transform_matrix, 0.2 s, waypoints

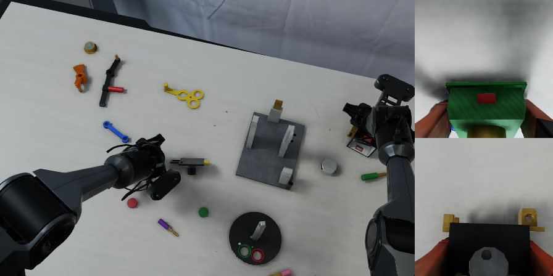R 589 -312 47, 47 -15 -87, -30 -95 0, 58. L 363 234 18, 26 43 -87, -86 51 0, 57. Camera 68 -32 895, 41 10 -91, 25 -97 0
right matrix: 0.827 -0.303 0.473 0.589 -0.263 -0.953 -0.150 -0.312 0.496 0.000 -0.868 0.047; gripper: 0.058
left matrix: -0.447 -0.857 0.255 0.363 -0.745 0.515 0.425 0.234 -0.496 0.000 -0.868 0.018; gripper: 0.057

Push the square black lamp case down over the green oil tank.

right matrix: 0.828 -0.302 0.473 0.588 -0.263 -0.953 -0.148 -0.312 0.496 -0.002 -0.869 0.052; gripper: 0.016
left matrix: -0.448 -0.857 0.254 0.363 -0.744 0.515 0.426 0.234 -0.496 0.001 -0.868 0.018; gripper: 0.076
